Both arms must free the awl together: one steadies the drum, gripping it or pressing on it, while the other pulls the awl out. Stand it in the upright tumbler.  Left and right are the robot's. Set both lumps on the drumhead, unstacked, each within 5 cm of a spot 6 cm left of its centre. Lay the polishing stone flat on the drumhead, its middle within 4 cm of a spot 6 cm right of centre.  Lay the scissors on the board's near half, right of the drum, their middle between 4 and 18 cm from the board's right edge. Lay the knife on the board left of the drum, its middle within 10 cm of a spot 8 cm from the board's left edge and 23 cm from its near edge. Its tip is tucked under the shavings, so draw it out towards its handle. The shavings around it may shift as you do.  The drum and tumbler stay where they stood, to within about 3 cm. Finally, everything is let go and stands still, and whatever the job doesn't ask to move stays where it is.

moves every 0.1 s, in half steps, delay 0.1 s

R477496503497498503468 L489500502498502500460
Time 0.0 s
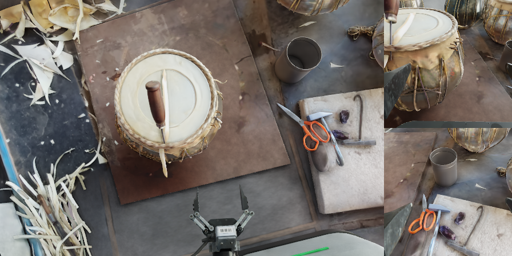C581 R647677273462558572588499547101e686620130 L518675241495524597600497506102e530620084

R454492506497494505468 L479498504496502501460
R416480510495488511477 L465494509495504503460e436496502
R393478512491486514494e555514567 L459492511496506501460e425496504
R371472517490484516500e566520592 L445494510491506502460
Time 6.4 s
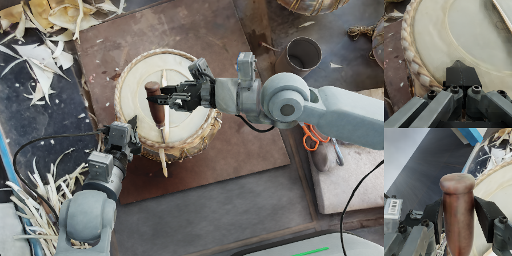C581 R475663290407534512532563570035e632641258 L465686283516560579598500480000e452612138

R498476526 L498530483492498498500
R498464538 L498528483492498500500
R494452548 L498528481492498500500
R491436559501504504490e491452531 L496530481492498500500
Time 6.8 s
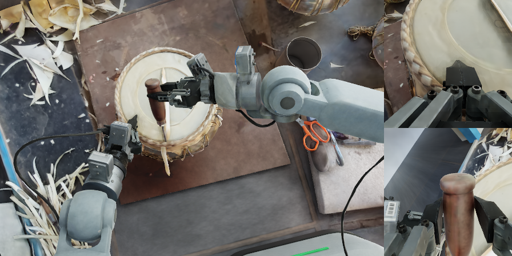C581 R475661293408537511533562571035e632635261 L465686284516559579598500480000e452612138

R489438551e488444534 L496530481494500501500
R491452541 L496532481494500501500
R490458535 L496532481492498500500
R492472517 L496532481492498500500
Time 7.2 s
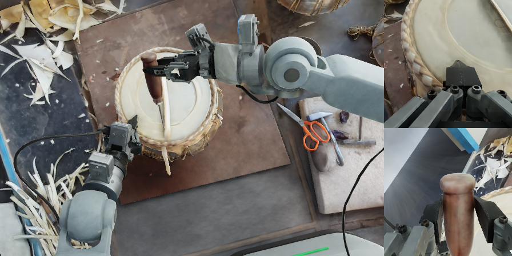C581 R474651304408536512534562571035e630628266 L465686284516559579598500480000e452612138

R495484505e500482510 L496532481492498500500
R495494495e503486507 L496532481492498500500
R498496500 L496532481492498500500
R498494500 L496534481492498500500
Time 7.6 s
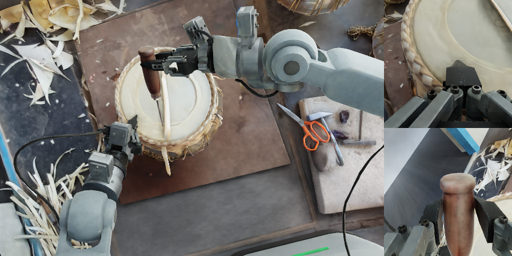C581 R473649305407536512533562571035e629625268 L465686284516559579598500480000e452612138

R498494500 L496534481492498500500
R498496500 L496532481492498500500
L496532481492498500500
L496532481492498500500
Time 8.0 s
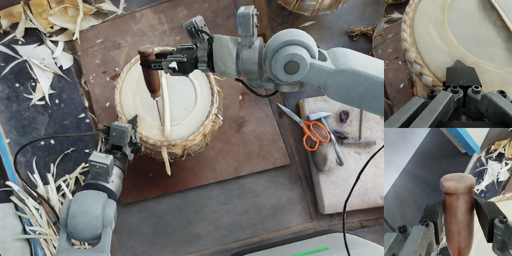C581 R473648305407535512533563571035e630625268 L465686284516559579598501480000e452611138

L496530481492498500500
L496530481492498500500
L496530481492498500500
R522498511504502499490 L493508474492498500500
R545494520507506497490 L491484467492498500500
R576490537510510492490 L475456456494498501500
R547488518507504495490e545480508 L481456473
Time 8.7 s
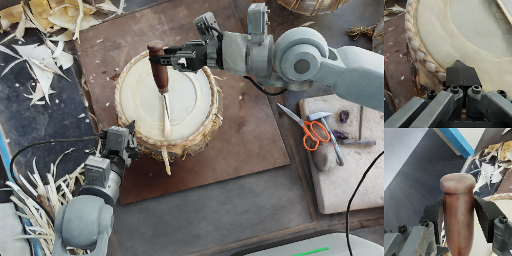C581 R480648309409537517537560571035e635624268 L463684279515562577598499481000e452607136

R558484523509506496490 L473448465498498502500
R591486532514510491490 L438474435493486503500
R623488555517516489490 L396494422494476507500
R620486553519514490490 L394520415490476506500
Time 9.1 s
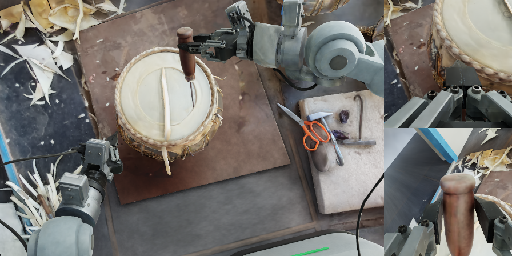C581 R497647317412541526546552572035e649620268 L452677269509564576599501488000e456606125

R617490546519512490490 L389524419490474506500e526494455
R618500548517514489490 L389534417490474506500e518484463
R620506551517516487490 L390542413488474508500
R618518548517514487490e574502463 L392552413488474508500
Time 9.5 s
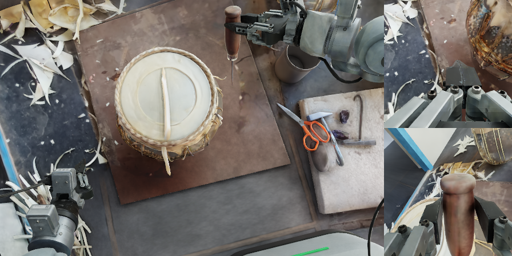C581 R523646329420543541558538572035e668616264 L430683252493569572600505505000e462607116

R618526548517514489490e569508458 L395556418490474508500
R618536548515516489490 L399566419490474508535e501488494
R616536550517516489490 L405574418489474506535e493484503
R613546547517514489490 L409584419487476505528
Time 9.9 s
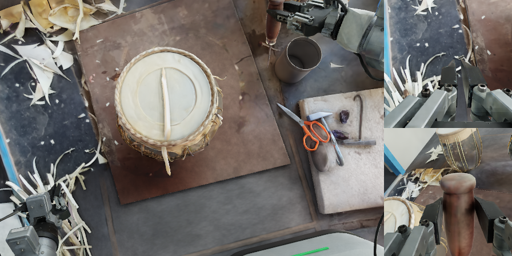C581 R549651341429543556568523569035e682615256 L409695236476573564597512523017e465607113

R615558545515514487490 L412590424488474508509
R617562546515516487490e538518455 L417594429488474508500
R618562550515516487490e532524456 L423598432489476506500
R609574546515516489490 L426604437489476506500
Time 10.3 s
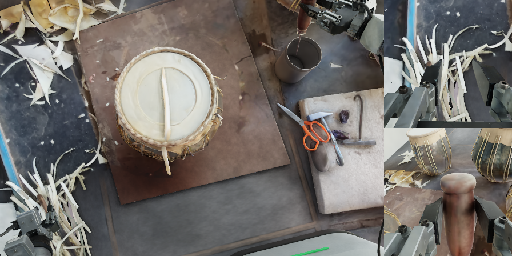C581 R572661351439541568577508564035e691616248 L391713221462576552590519539035e463610117

R602580547515516489490 L432610438489474506500
R570606527506510491490 L447608454490476506500
R544620516 L459606462492478507500
R517628506e470560489 L476582480493484505500
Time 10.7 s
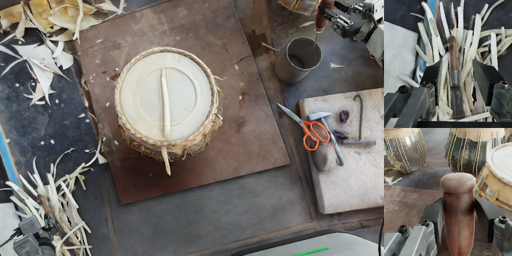C581 R589678359447538576582499557035e693621243 L379736210451578539582526552035e462621125

R510630502e462568488 L486558491495488503500
R506628501 L490524500498494502500
R507624504 L497510497
R508618502 L497498497
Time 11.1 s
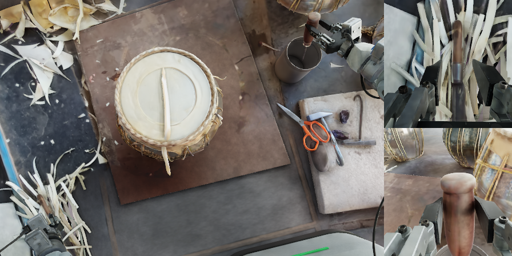C581 R590702359447538576582499558035e685632242 L377746209447578534578528556035e465631130

R508612500
R508586502e457546491
R506566501e466538488
R507542504
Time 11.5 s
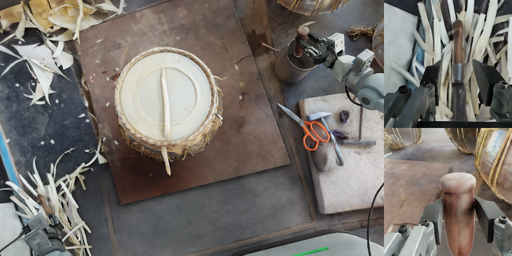C581 R590721359447539575582499558035e676641242 L377746209447578534578528556035e465631130

R506532501
R504524501
R500520500
R498512500
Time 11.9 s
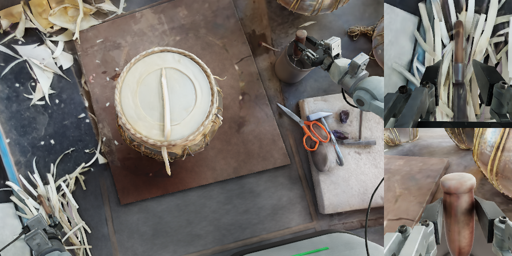C581 R591727359448539576582499557035e673644241 L376746208447578533578529556035e465631130

R498506498
R497502497
R497502497
R497502497
R497502497
R497502497
R497502497
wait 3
R500500500500500500525 L494522501
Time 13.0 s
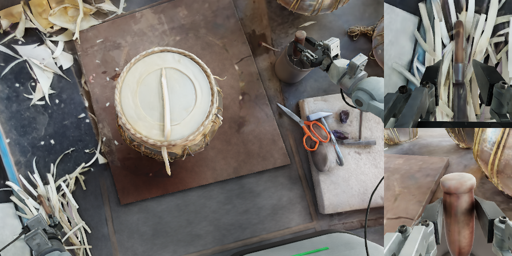C581 R591728359448539576582498557035e672644241 L376746208447578533578529556035e465631131

R500500500500500500525 L487542501502502500500
R500500500500500500522 L486566499500504500500
R500500500500500500508 L480576496
R512488484 L482564498500500500500
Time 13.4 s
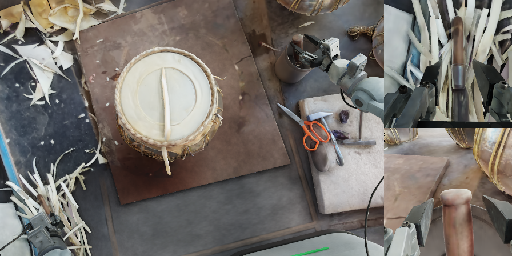C581 R591728359448539576582499557058e673644241 L374755209447577535579529554035e466637137

R521478470 L484550497
R538464447 L488536497
R542450427 L494528501
R538458400489502494485 L498520502
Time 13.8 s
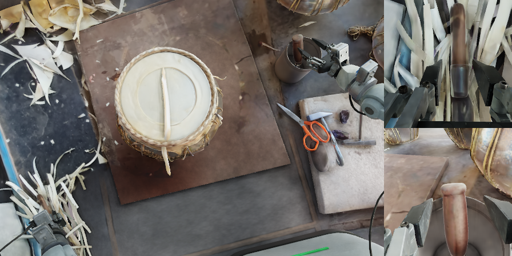C581 R597723351449539576582498557059e682640237 L371763209447577535579529554035e468643148

R528468381481504486485 L500518502
R500484369470506477489e557466455 L502512502500502498466
R487506364460510469500e525492469 L504506501500502498466
R478508366456512468500 L502502500500500500477
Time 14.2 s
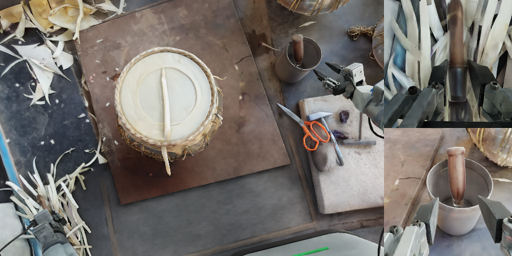C581 R604721327462561570585494552046e696632228 L370766210448577535579528554023e468645152

R483508371458512466500 L502502500500500500479
R480514375458510466500 L502502500500502500479
R480520377458510466500 L502502500500502500479
R487528401464510468500
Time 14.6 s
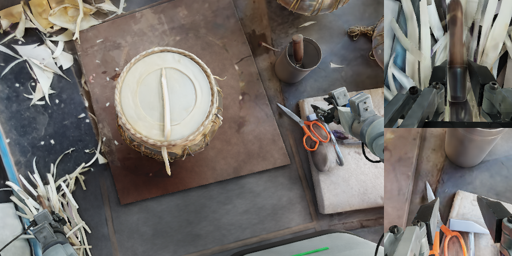C581 R604726299489587547588486546045e691638229 L370766210448577536579528554023e468645152

R487536417467510472500e432532540
R500542453476508478500e447510546
R503540484485504482500
R509524498492504490500
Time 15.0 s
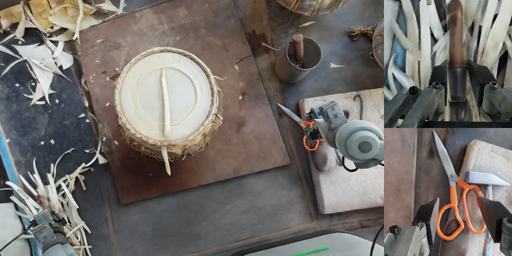C581 R601733284508596528588480544045e679645235 L370766210448577536579529554023e468645152

R504508501e495494511
R507502504e504490509
R507502504
R506502501
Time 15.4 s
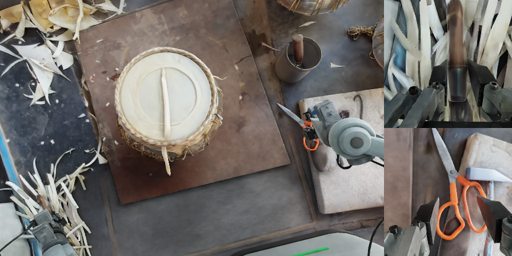C581 R601735283510596525587479544045e677645237 L370766210448577536579529554023e468645152

R505500503
R504500501
hold
hold
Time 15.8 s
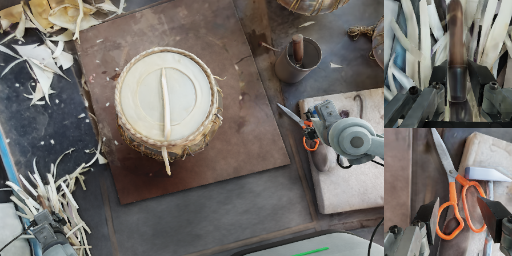C581 R602735283511596525588479544045e677645237 L370766210448577536579529554023e468645151

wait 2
R506520501 L500490500502500502490
R512540503 L500480500505500503490
R519560498498502498500 L494474507505500505490
R521570498497504497500e491490521 L484472515505500507490
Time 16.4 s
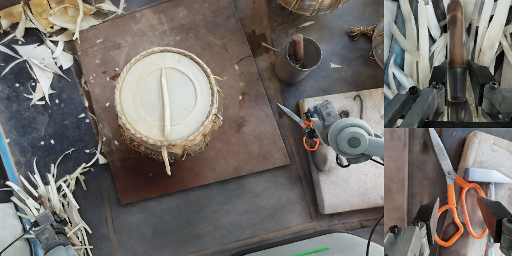C581 R603740284511596525588479543045e677645237 L372765210447576537579528554023e469645149

R515562497e490482528 L478472536503502507490
R515544505 L469476547498502508490
R510532502 L469474557500504510490
R502524498e491488521 L477478557500506508490
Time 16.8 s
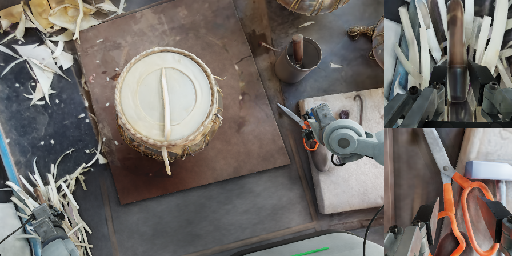C581 R607751284512596524588478542045e675643241 L369761217445574539579532552023e468644152

R500518498e492480529 L481476557502508509490
R501512504 L482470564506510511490
R502508502500500500460 L490468565508512510490
R498504500500500500460 L494466564508514508490
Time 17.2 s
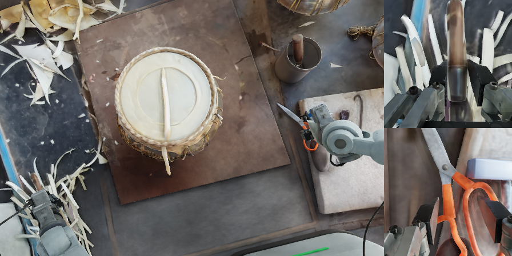C581 R608755284512596524588478542039e674641244 L367757230444570545581536546023e468645159

R494500499500498500467e493480525 L494458564511516506490
R496500499500498500470e491474531 L497456563513518507490
R498500500500498500470 L491460549511514506490
R498500500500500500470 L490466537507510504490
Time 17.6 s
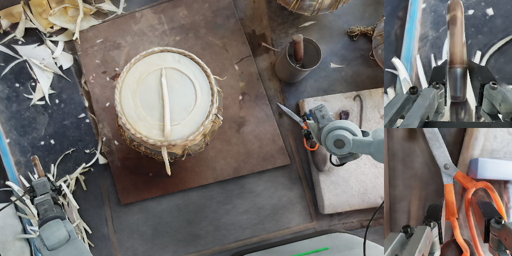C581 R607755284512596524588478542030e673638247 L369751243448564557585535538023e467645162

L489476520503504503490
Re494486517 L487484505
Re494486517 L488488497
L488488497
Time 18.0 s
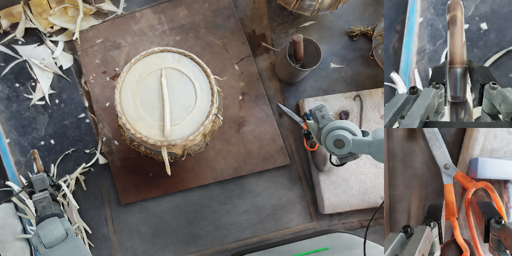C581 R607755284512596524588478542030e673637248 L369749247450562560586535536023e466644163

L486490497
L486490497
L490492498
L494494501
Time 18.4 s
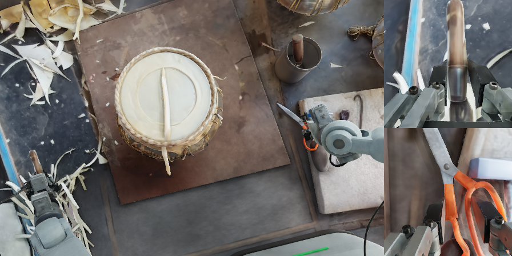C581 R607755284512596524588478542030e673637248 L368748247449562560586536536023e466644163

L498496502
hold
hold
hold
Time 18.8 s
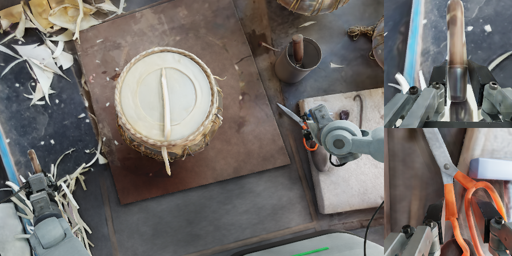C581 R607755284512596524588478542030e673637249 L367747247449562560586536537023e466644163

hold
R496480499 L514492519502502492490
R490460498 L528484539501504484490
R472446496503500503490 L549468574504506474490
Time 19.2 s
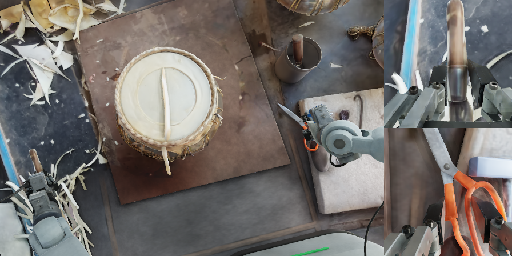C581 R607753284513596523588478542030e673636249 L369747249452564560587532536023e466643163

R458444495505502505490 L565460596505506466490
R423466487511508515490e477506509 L581456616508508461490
R395486485520514523490e462530498 L590462614507510459490
R379502474521516525490 L601478608500506471490
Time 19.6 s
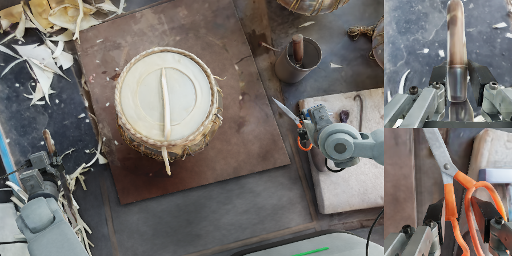C581 R596745283507595530592482535030e670637250 L384740267472572564594508533023e464641166

R378510469521520525490 L609494599493502486490
R377516473523520525490 L628510597490504492490
R385526475523518525490e430576446 L630516592489504495490
R423548479513512515490e440562448 L608540570493504496490
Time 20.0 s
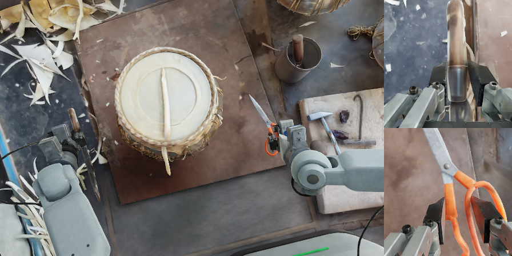C581 R569746279494588547598496520030e658648245 L405740284480579558595500532023e467644173

R455568480503508505490 L588562556495504497490
R485558501 L544568524
R498550500 L520560511
R507538504 L500546498
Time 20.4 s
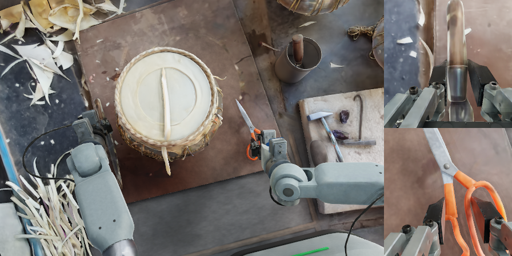C581 R559757276492586551599500516030e648657238 L419751294482581556595500531023e474649183

R506530501 L503538497
R502520500 L504526499
R502516498 L506520501
R500508498e501508488 L505510503
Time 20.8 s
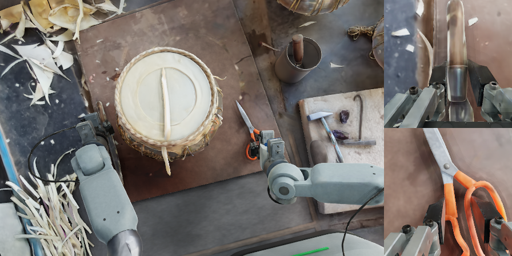C581 R560762277493586551599499515030e646658237 L419758293482581556595500531023e476649188

Re503506488 L507504504
L505502503
L505502503
L507500504
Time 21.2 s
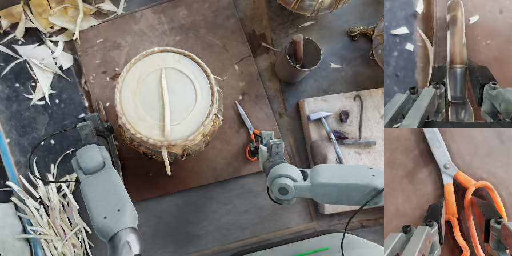C581 R560763276493586551599499515030e646659236 L419759293482581556595500531023e476649189

L507500504
L505502503
L504504499
hold
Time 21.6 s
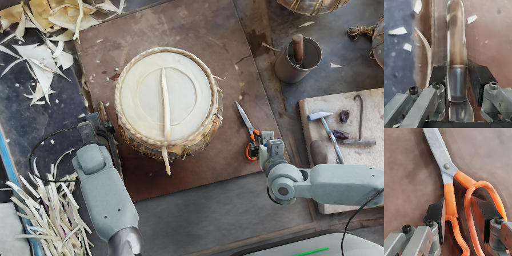C581 R560763276493586551599499515030e646659236 L420759294482581556595500531023e476649189

hold
hold
hold
R500500500500500500516 L498500500500500500517
R500500500500500500516 L498500500500500500517
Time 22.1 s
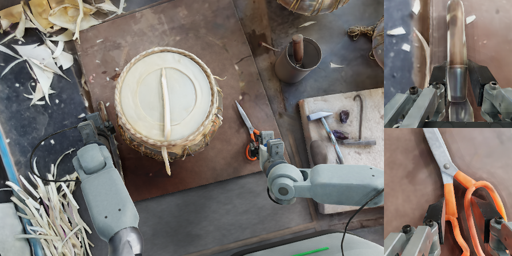C581 R560763276493586551599499515030e646659235 L420759294482581556595500531023e476649189

R500500500500500500514 L498498500500500500515
L500500500500500500505
hold
hold
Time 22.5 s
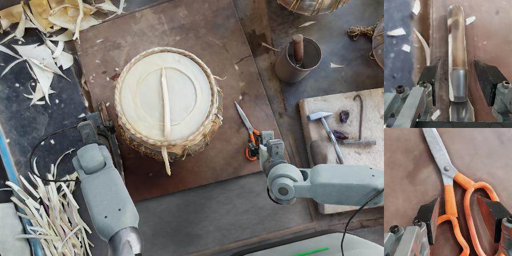C581 R560763276493586551599499515045e646659236 L420759294482581556595500531039e476649188

hold
R501476496 L501478494
R502452492 L502456490
R506424491 L499424487
R512408490 L505408487
R551416503505504503505e569486493 L492400470
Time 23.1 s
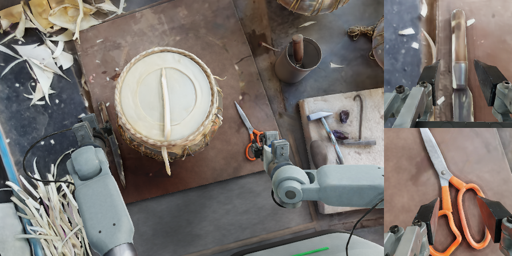C581 R562752275494586551599498515045e651657237 L419749290482582555595499532039e472649178

R583430514510510502505e587486476 L484402453
R620454514510516500500 L470412440
R619456520512516503500 L470422440e454442420
R628460524512518501500 L480446451e458442440
